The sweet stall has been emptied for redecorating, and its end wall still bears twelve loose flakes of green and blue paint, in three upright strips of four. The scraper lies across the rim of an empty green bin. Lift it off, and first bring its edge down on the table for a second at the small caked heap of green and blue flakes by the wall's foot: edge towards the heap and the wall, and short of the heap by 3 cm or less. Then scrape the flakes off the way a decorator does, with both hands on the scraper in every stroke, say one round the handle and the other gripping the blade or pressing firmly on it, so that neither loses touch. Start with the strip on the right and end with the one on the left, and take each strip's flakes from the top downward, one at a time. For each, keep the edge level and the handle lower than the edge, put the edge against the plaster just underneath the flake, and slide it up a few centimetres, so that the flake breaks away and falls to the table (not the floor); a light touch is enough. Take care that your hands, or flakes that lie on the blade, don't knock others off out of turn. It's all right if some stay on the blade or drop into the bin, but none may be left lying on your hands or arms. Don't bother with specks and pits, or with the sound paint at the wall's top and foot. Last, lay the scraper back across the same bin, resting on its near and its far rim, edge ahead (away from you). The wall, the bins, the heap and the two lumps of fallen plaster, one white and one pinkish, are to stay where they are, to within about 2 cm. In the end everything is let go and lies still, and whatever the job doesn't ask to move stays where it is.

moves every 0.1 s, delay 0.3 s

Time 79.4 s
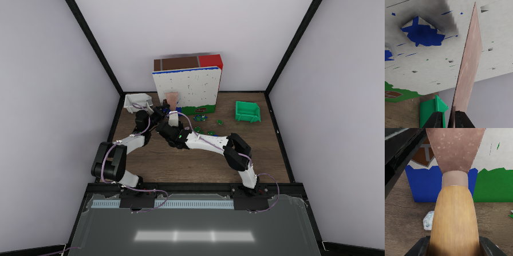C559 R474692380489543589599499512028 L468681398561504579528405484007

R496526500500499504490 L497525501504496497500
R496515500500499505490 L497515500504496497500
R495511501500499504490 L495511501503496497500
R494509502500499504490 L495509502503495497500
R494511502500499504490 L495511503503495497500
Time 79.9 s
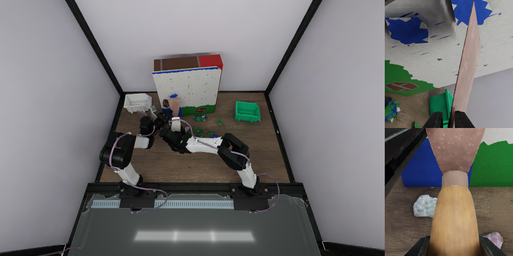C559 R476705380490543590599499511028 L470693398563503578527405482007

R495511502500498504490 L495512503502495497500
R494510503500498504490 L494510504501495497500
R494507504499498504490 L494507504501495497500
R494506504499498503490 L494507505501495497500
R494505505499498503490 L494506506501495497500
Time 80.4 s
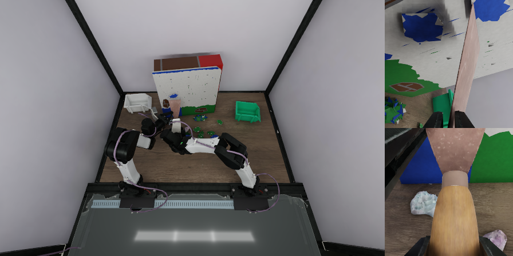C559 R476709381491543590599500510028 L471697399563501578526405481007

R494504507499498504490 L493505508501496497500
R494501506499498504490 L493502507501496498500
R494499505499498504490 L494500506501496497500
R494498503499498504490 L494499504501496497500
R494498503499498504490 L494499504501496497500
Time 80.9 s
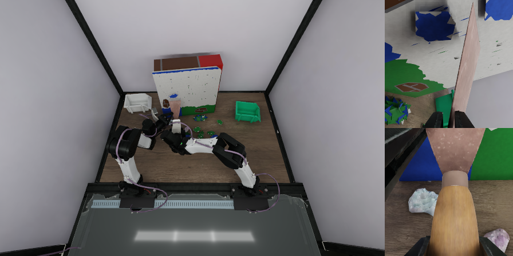C559 R476711382491543590599499510028 L471700400563502578526405481007

R494499503499498504490 L494499504501496497500
R494498503499498504490 L494499504501496497500
R495498503499498504490 L494499504501496498500
R495498502499498504490 L495498503501496498500
R496497501500499503490 L496497502501497499500
R497497500 L497497501
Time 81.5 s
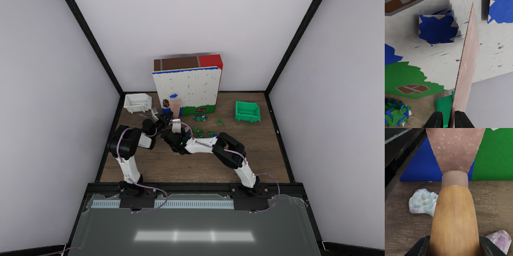C559 R475712382490543590599500511028 L470700401562501578526405481007

R498498499 L498499501
L499499500
hold
hold
R498500503 L498500504
